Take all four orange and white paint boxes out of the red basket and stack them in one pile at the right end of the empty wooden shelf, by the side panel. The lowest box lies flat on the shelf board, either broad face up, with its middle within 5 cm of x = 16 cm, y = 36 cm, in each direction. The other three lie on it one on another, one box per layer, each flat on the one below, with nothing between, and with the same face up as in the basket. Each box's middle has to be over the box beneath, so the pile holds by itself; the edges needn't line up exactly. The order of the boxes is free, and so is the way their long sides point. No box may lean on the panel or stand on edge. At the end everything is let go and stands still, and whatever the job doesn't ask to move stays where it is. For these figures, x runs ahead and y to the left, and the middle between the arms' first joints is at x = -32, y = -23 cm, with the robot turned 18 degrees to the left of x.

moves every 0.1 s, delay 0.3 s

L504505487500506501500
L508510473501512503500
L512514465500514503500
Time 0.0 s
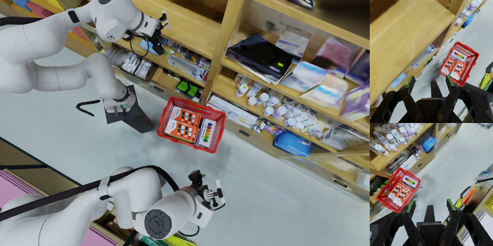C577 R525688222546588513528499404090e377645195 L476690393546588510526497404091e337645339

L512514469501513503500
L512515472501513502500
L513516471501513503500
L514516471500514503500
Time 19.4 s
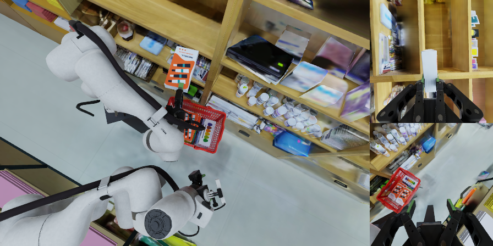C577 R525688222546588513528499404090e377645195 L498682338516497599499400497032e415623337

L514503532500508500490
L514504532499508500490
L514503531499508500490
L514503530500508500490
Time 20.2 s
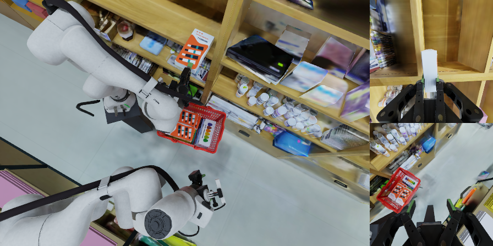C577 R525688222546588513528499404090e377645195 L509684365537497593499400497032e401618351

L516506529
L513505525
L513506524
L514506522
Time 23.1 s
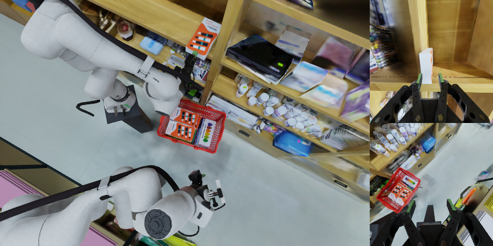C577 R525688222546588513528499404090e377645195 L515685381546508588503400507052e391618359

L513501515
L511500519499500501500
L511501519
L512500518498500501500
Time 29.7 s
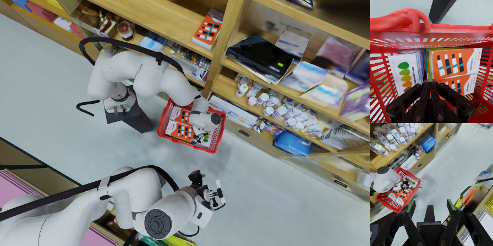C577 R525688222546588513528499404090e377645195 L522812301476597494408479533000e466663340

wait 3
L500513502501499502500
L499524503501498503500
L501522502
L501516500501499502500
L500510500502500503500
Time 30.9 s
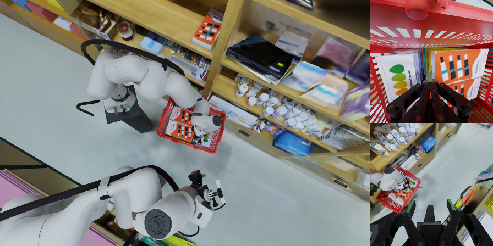C577 R525688222546588513528499404090e377645195 L522822302470595495409473530000e470671340

L492500501
L493501501
L492500501
L491500501
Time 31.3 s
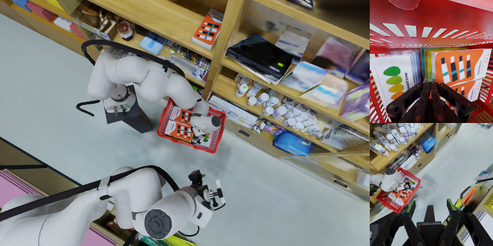C577 R525688222546588513528499404090e377645195 L519824302470595496409472530000e470672339

L493500500
L495500500
L495500501
L496500502
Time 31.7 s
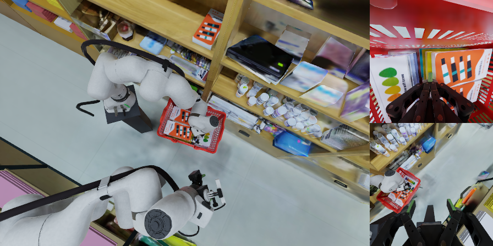C577 R525688222546588513528499404090e377645195 L518824302470595496409473530000e470671339

L496500501
L496500501
L496500502
L496500502
L496500501
L496500501
L496500502
L496500502
L496500501
L496500501
L495494501500500502500
L494489501
L491480501502501506500
L489476502503502508500
L489473502504502512500
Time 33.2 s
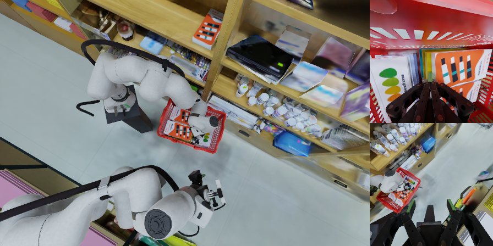C577 R525688222546588513528499404090e377645195 L517823302470595495409472530000e469670339

L489473503505501513500
L490473503505500516514
L491475502505500517507
L490478502506500518517
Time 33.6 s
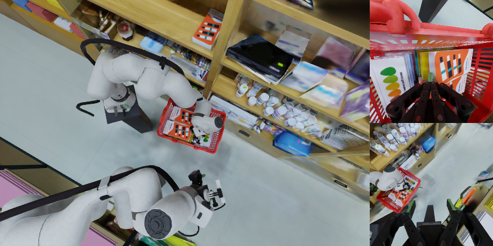C577 R525688222546588513528499404090e377645195 L515813302459591500413461530000e468668339

L487480503507501518508
L487480503506501518521
L483480505506500518511
L482484505506500517513
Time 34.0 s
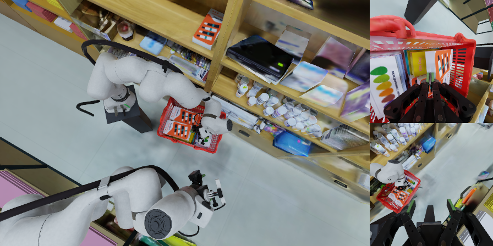C577 R525688222546588513528499404090e377645195 L513802303440580506424441526013e470672338

L481485505505500517500
L483488504505501517500
L485490503505500516500
L490493502504500510508
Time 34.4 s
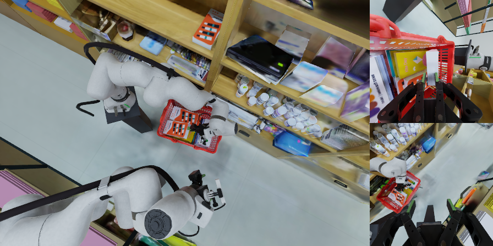C577 R525688222546588513528499404090e377645195 L508793305423563512440423521031e472683336

L494494500502501505508
L493493500500500500517
L492491501499500498510
L490494502497500493510
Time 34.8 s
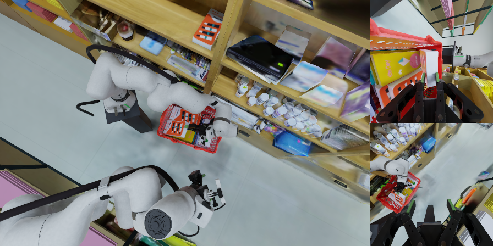C577 R525688222546588513528499404090e377645195 L503789307413547516455412515037e473693335

L490498502495500489500
L489503502496500489500
L489504502497500492500
L491507501497500494500
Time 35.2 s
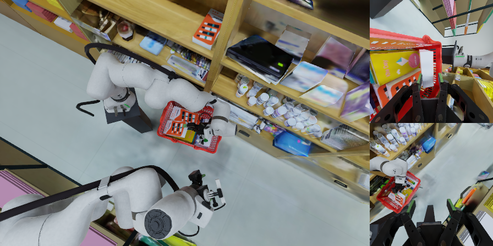C577 R525688222546588513528499404090e377645195 L501787307416553515450415517051e472683336

L493507501497500494500
L494501501498500496500
L495500501497500493500
L495502500496500489500
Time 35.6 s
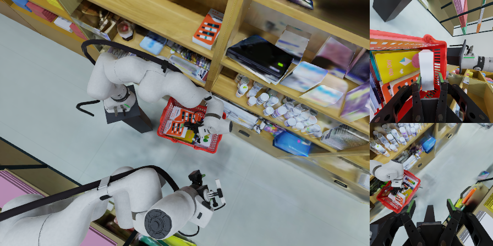C577 R525688222546588513528499404090e377645195 L499789308424563513440423521052e468669338

L495501500497500492460
L494499501499500498460
L499502499499500501460
L499502499499500501460
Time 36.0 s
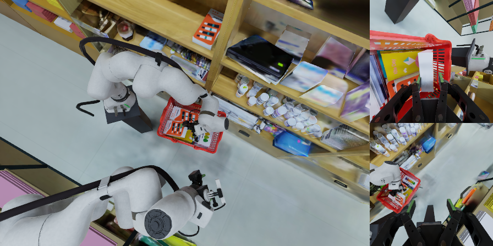C577 R525688222546588513528499404090e377645195 L498790308431572510431431523051e465661340

L498499499499500500466
L498499499500500500466
L498499499500500500466
hold
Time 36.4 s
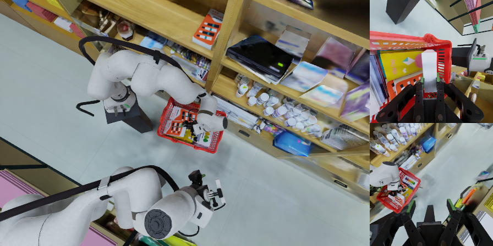C577 R525688222546588513528499404090e377645195 L497790309432573510431432524034e464660340

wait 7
L503487499500500502490
L506474498
L513454498502501508490
L516445498504500512490
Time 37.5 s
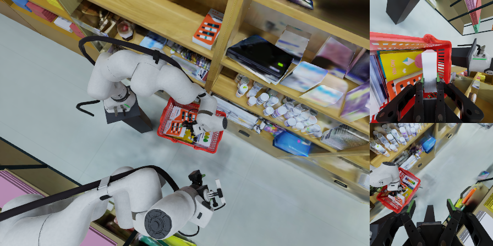C577 R525688222546588513528499404090e377645195 L497790308432572509431432524034e464659340

L517443499506501516490
L516447501506502515490
L511452505508508511490
L510457508508514506490
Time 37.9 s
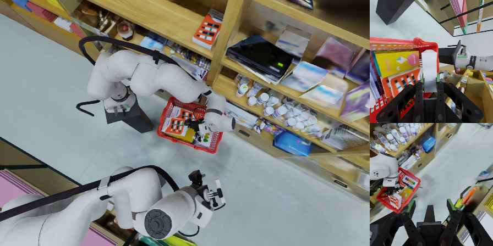C577 R525688222546588513528499404090e377645195 L500771308423562512441422521034e464660339

L507462509508518504490
L505463511507518504490
L505464515507518503490
L503463516507518503490
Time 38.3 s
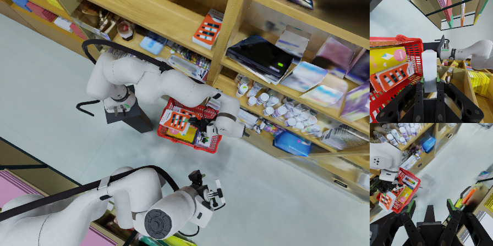C577 R525688222546588513528499404090e377645195 L503752309418549530455413520034e467668334

L500461516507518503490
L498463517507518503490
L497464521507518503490
L496463521508518503490
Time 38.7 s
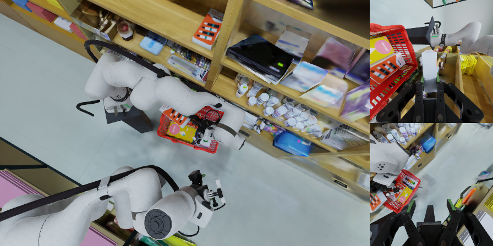C577 R525688222546588513528499404090e377645195 L504734315428539558467408521034e463665327

L495462521508519503490
L494463521507519504490
L494463521507519503490
L495463521507518503490
